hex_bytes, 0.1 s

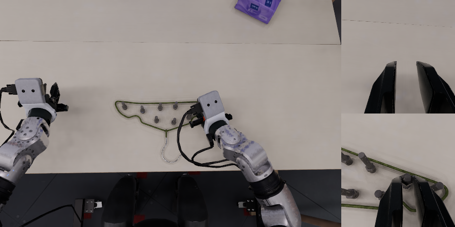R 113 667 196, -30 65 70, 92 -1 40, 13. L -279 626 231, -8 49 87, 100 0 10, 22. Camera 719, 5 97 25, 100 -5 0

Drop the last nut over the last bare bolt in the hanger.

8008008007FD7F3805B14800800800800800800BA9
